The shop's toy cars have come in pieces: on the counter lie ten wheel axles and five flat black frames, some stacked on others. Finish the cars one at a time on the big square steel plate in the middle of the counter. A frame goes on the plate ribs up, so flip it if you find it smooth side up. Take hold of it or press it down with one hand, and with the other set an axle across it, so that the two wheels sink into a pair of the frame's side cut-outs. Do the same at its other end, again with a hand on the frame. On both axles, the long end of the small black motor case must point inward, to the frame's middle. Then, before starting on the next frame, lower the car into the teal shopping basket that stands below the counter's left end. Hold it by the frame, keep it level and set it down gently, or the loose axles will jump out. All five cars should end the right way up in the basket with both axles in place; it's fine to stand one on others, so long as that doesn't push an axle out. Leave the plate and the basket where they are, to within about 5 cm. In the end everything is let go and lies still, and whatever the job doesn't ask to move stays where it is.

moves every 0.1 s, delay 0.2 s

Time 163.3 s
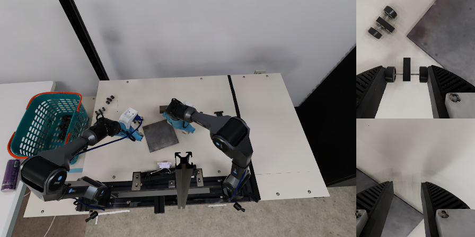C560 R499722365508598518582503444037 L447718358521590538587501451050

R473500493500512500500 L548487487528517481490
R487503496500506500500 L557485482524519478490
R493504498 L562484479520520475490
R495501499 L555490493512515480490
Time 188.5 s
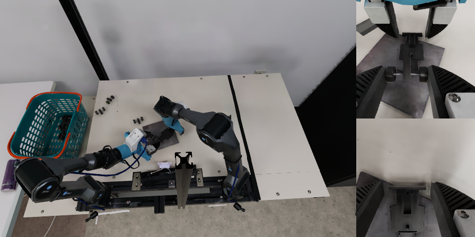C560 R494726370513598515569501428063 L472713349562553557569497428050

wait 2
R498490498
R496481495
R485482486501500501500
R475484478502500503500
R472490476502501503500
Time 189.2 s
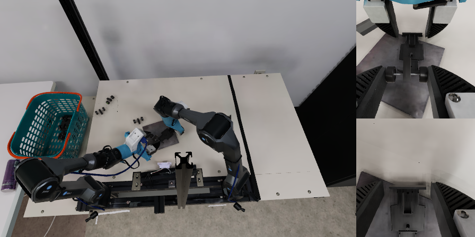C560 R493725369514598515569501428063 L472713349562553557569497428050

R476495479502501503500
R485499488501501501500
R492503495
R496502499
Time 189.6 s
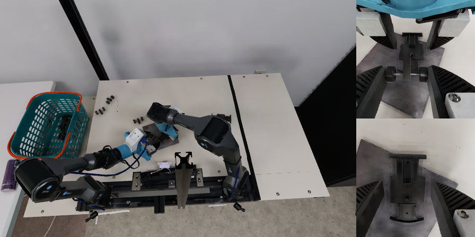C560 R486723362512598517570504429063 L472713349562553557569497428050

R497501501
R497499501
R498498501
R498498500
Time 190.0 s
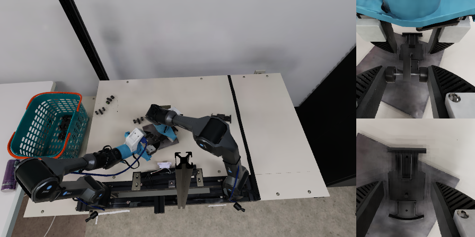C560 R485724361512598516569503428063 L472713349562553557569497428050

R498498500
R498498500
R498498501
R498498501
R498498501
R498498500
R498498500
R498498501
R499498501
R499498501
R498498501
R498498501
R498498501
R498498501
R499498501
R499498501
R499499500
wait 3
R499501500
R499503500
R499504500
R500506500
R500507500
R501508499
R502508498
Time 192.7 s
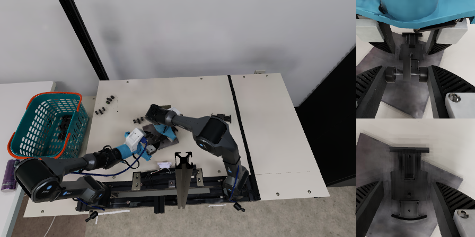C560 R484725362511598517569505428063 L472713349562553557569497428050

R503509498
R503509498
R500500500500500500500
hold
R501500499
hold
R500500500500500500474 L505502507501500499490
R500501500500500500474 L511503515
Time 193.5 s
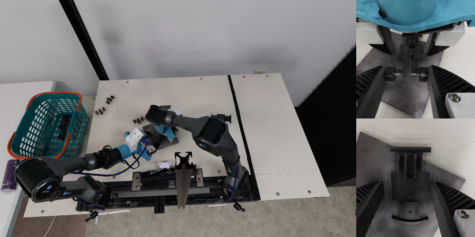C560 R484726362511598518569505428063 L472713349562553557569497428050

R499501500500500500484 L516508519
R499500500500500500489 L518509521
R499500500500500500489 L515509517502499497490
R499500500500500500489 L511509513502500498490
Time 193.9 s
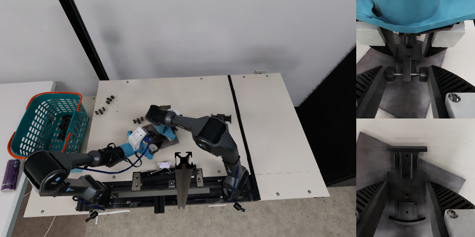C560 R484726362511598518569505428049 L474716352562554557569497427050

L508505508
L506500506
L504498506
L504497505
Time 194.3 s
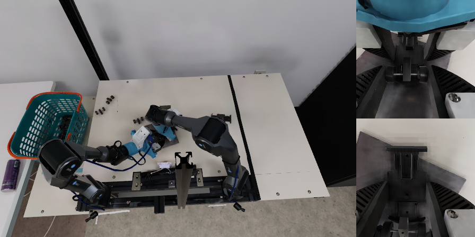C560 R484726362511598518569505428049 L477720355563553557569497427050

L504497505
L504497505
L504498505
L503498505
L503498505
L503498505
L503498505
L503498505
L503498505
L503497505
L503498504
L502498502
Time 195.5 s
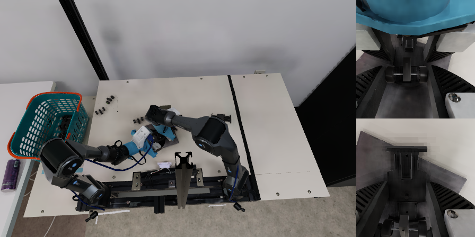C560 R484726362511598518569505428049 L477719355563553557569497427050

hold
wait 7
L501506501
L501510502500500499490
L501512502
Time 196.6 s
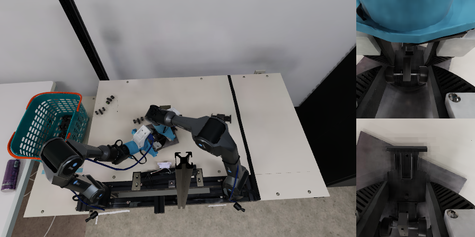C560 R484726362511598518569505428049 L478719356563552557568497427050

L501510501
L499509499
L498509499
L497508498
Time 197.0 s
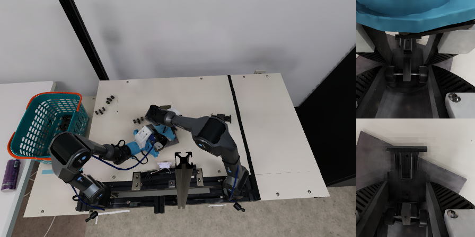C560 R484726362511598518569505428049 L479722357564551557568497427050

L497506497
L496505497
L496505496
L496505496
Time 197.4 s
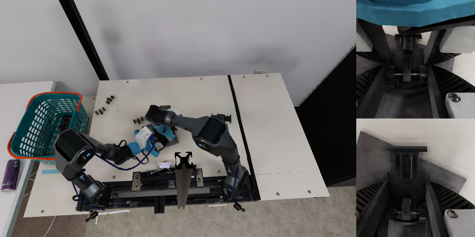C560 R484726362511598518569505428049 L480723357565550558568497427050

L496505496
L496505496
L496505496
L496505496
L497504496
L497504497
L497504497
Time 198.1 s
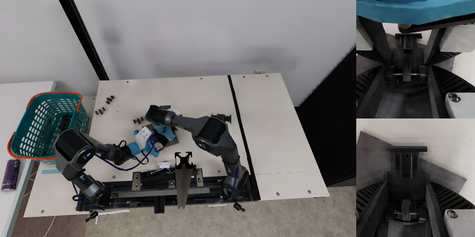C560 R484726362511598518569505428049 L480723357565550558568497427050

L497504498
L497504497
L497504497
L497504498
L497504497
L497504497
L497504498
L497504498
L497504498
L497504498
L497504498
L498504498
L498504498
L498504498499500501519
L498504498499500501519
L498503498500500501514
hold
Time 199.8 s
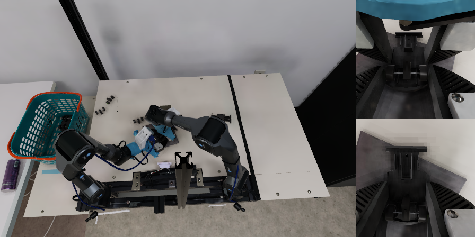C560 R484726362511598518569505428049 L479723357564550558568497427060

hold
hold
hold
hold
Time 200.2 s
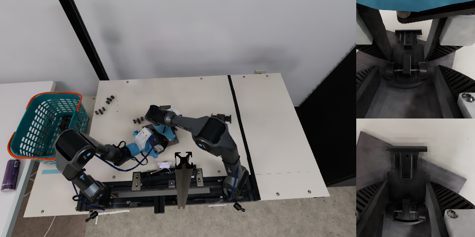C560 R484726362511598518569505428049 L479724356564551558568498427068

hold
L493490494
L486479488501499499500
L475471485500497503500
L469467487501495506500
L455477497494489513500
L444489504488483517500
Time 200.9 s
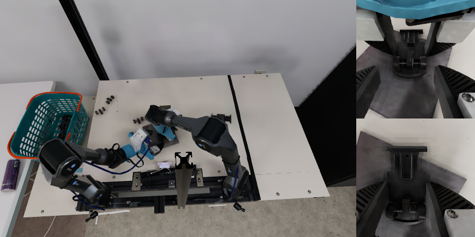C560 R484726362511598518569505428049 L473718353562552559570499428068

R500493500500491500490 L441495507482480517500
R499485500500482500490 L444493506479479514500
R497486500501462500490 L452491501478481512500
R495489500501447500490 L459490496477484511500
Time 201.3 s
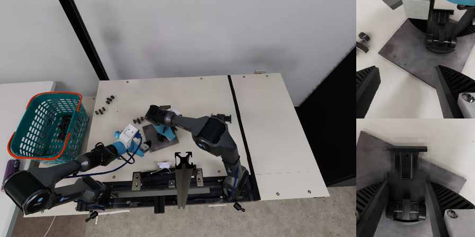C560 R484725362511598518572505430049 L455716352540570559582502443068

R493495500501437501490 L468489492476486510500
R490497501501433502490 L472489491476487509500
R490497501501433502490 L487493509477480503500
R491496501502433502490 L499496529478472499500
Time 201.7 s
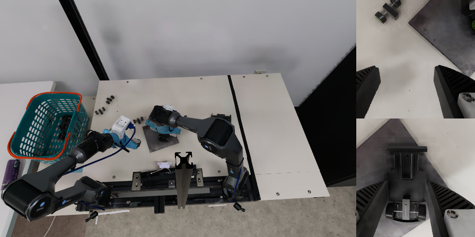C560 R483723361502598520598502479049 L442715350521588543591499458068

R491495501502433503490 L509496549481464496500
R491495501502433503490 L513496558484460496500
R491495501501433503490 L513496561485458497500
R490495500502433503490 L513497560486457499500
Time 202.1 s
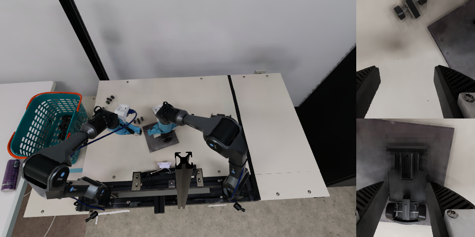C560 R480724360488599513586503551049 L441716359511597523599492489068

R491499501501442503490 L509504548487465501500
R491504499501450502490 L507510536489473502500
R492504498500470502490 L502507519493486502500
R496501500500486502490 L499501508497493502500
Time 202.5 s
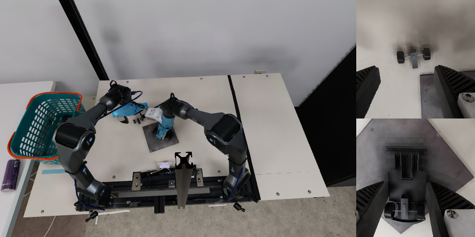C560 R479724359481598501533506594049 L444718378505599511594492534068

R497498502500496503490 L498494503500497501500
R497497502 L498492503
R497497502 L498492503
R498497502 L498492504
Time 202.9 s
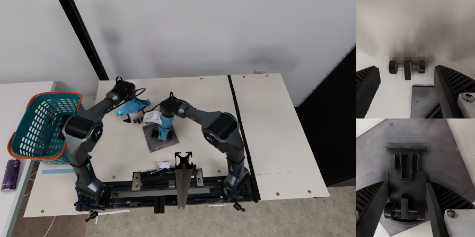C560 R478725358481598496514507599049 L445721380503600506591495542068

R498497502 L498492503
R498497502 L498492504
R498497502 L498492504
R498497502 L498492504
R498497502 L498492503
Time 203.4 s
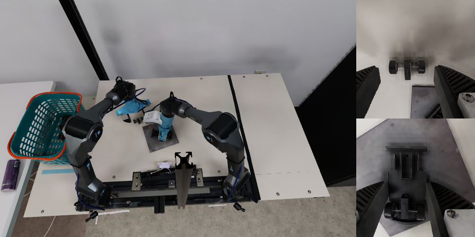C560 R478725358481598496514507599049 L445721380503600506591495542068

R498497502 L498492503
R498498502 L498493503
R499498502 L498493503
R499498502 L498493503
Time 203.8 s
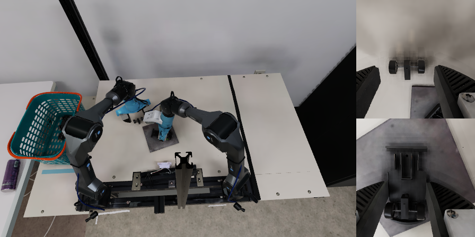C560 R478725358480598495514508599049 L445721380503600506590495542068

R499498502 L498493503
R498498502 L498494503
R498498502 L498494503
R499498502 L498494502
R498498501 L498494502
R498498501 L498494503
R499498501 L498494503
R498498501 L498494503
R498498501 L498494502
R498498502 L498494502
R498498501 L498495502
R498498501 L499495502
R498500501 L499494502
R499502501 L499495502
R499504501 L499496501
R499506501 L499496501
R499506501 L498496501
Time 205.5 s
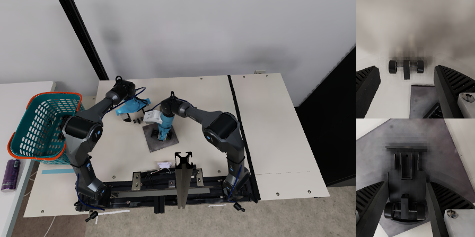C560 R478725358480598496514507599049 L445720380503600506590495543068

R500508500 L498496501
R500509500 L498496501
R500500500 L499496501
L499496501
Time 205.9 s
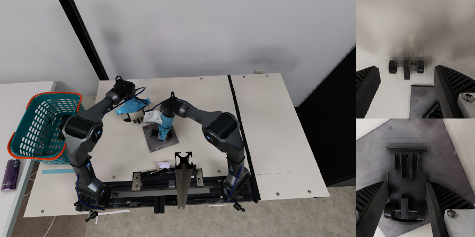C560 R477726358479598496514507599049 L445720380503600506590495543068

R500500500 L499496501
L499497501
L499507501499500501500
L499517500497501502500
L499520500496501502500
L499521500496501502500
L499514500
L499508501
L500505502
